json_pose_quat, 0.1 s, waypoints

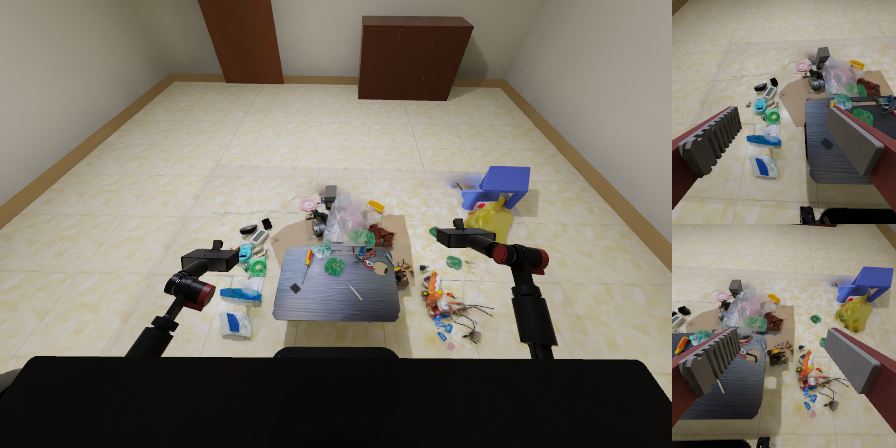R 608 -410 485, 74 -2 -67, 0 -100 3, 70. L 552 404 435, 75 3 -67, -1 -100 -5, 70. Base. Camera 109 0 1164, 61 0 -79, 0 -100 0
{"right": {"position": [0.608, -0.410, 0.485], "rotation": [0.014, 0.915, 0.006, 0.404], "gripper": 0.070}, "left": {"position": [0.552, 0.404, 0.435], "rotation": [0.021, -0.912, 0.013, -0.409], "gripper": 0.070}, "base": [0.000, 0.000, 0.000]}

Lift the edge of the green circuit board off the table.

{"left": {"rotation": [0.021, -0.913, 0.013, -0.408]}, "base": [0.015, 0.002, 0.000]}
